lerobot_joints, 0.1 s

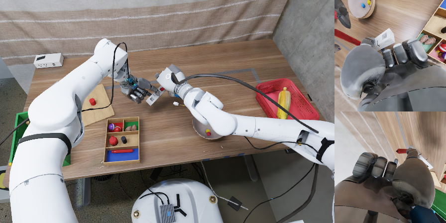R joints -8 -44 -76 -118 -72 -34 37, 618 -13 197, 58 -20 -79, -79 -37 -48, 41, tips -52 -137 234, -50 -189 235, -20 -142 134, 1 -143 131, 21 -149 124. L joints -28 21 96 -53 -69 62 -24, 615 35 132, -44 -75 -50, 23 44 -87, 19, tips -63 151 217, -63 179 218, -32 149 122, -11 150 120, 9 156 113. Camera 68 86 850, 53 -10 -84, -18 -98 0
{"right_j1.pos": -7.5, "right_j2.pos": -43.9, "right_j3.pos": -76.1, "right_j4.pos": -118.0, "right_j5.pos": -72.1, "right_j6.pos": -33.8, "right_j7.pos": 36.6, "right_grip.pos": 43, "right_thumb_x.pos": -52.3, "right_thumb_y.pos": -137.1, "right_thumb_z.pos": 234.3, "right_index_x.pos": -49.7, "right_index_y.pos": -188.7, "right_index_z.pos": 235.3, "right_middle_x.pos": -20.0, "right_middle_y.pos": -142.5, "right_middle_z.pos": 134.4, "right_ring_x.pos": 1.2, "right_ring_y.pos": -142.8, "right_ring_z.pos": 131.1, "right_little_x.pos": 20.7, "right_little_y.pos": -148.9, "right_little_z.pos": 123.7, "left_j1.pos": -28.5, "left_j2.pos": 21.1, "left_j3.pos": 95.6, "left_j4.pos": -53.0, "left_j5.pos": -68.7, "left_j6.pos": 62.0, "left_j7.pos": -23.9, "left_grip.pos": 20, "left_thumb_x.pos": -62.6, "left_thumb_y.pos": 151.1, "left_thumb_z.pos": 217.4, "left_index_x.pos": -62.9, "left_index_y.pos": 179.1, "left_index_z.pos": 218.1, "left_middle_x.pos": -31.7, "left_middle_y.pos": 149.0, "left_middle_z.pos": 122.4, "left_ring_x.pos": -10.6, "left_ring_y.pos": 150.4, "left_ring_z.pos": 119.7, "left_little_x.pos": 9.2, "left_little_y.pos": 156.4, "left_little_z.pos": 112.7}

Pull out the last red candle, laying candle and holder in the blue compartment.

{"right_j1.pos": -7.9, "right_j2.pos": -43.9, "right_j3.pos": -76.0, "right_j4.pos": -116.6, "right_j5.pos": -71.3, "right_j6.pos": -33.5, "right_j7.pos": 35.2, "right_grip.pos": 41, "right_thumb_x.pos": -52.3, "right_thumb_y.pos": -137.1, "right_thumb_z.pos": 234.3, "right_index_x.pos": -49.7, "right_index_y.pos": -188.7, "right_index_z.pos": 235.3, "right_middle_x.pos": -20.0, "right_middle_y.pos": -142.5, "right_middle_z.pos": 134.4, "right_ring_x.pos": 1.1, "right_ring_y.pos": -142.9, "right_ring_z.pos": 131.0, "right_little_x.pos": 20.7, "right_little_y.pos": -148.9, "right_little_z.pos": 123.7, "left_j1.pos": -28.5, "left_j2.pos": 21.1, "left_j3.pos": 95.6, "left_j4.pos": -53.0, "left_j5.pos": -68.7, "left_j6.pos": 62.0, "left_j7.pos": -23.9, "left_grip.pos": 0, "left_thumb_x.pos": -62.6, "left_thumb_y.pos": 151.0, "left_thumb_z.pos": 217.4, "left_index_x.pos": -62.9, "left_index_y.pos": 179.0, "left_index_z.pos": 218.1, "left_middle_x.pos": -31.7, "left_middle_y.pos": 149.0, "left_middle_z.pos": 122.4, "left_ring_x.pos": -10.6, "left_ring_y.pos": 150.4, "left_ring_z.pos": 119.7, "left_little_x.pos": 9.1, "left_little_y.pos": 156.5, "left_little_z.pos": 112.5}
